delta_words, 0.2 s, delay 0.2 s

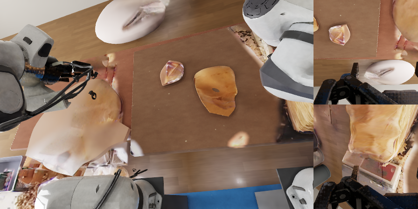R 293 508 367, 53 82 21, -82 56 -12, 88. L -369 373 339, -1 88 47, -100 0 -3, 87. Camera 856, -27 85 46, 95 30 0

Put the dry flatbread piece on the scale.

R left 62 down 61 away 6 tipaway 6 ccw 13 tipright 17
